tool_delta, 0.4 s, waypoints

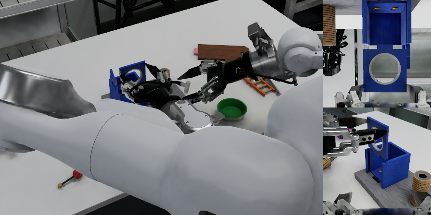R 43 721 882, -89 46 7, 8 -1 100, 88. L -64 658 879, -45 8 89, -89 -1 -45, 65. Camera 807, 0 66 75, 100 0 0

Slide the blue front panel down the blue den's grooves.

R500500500500500500500 L505503499499501499458
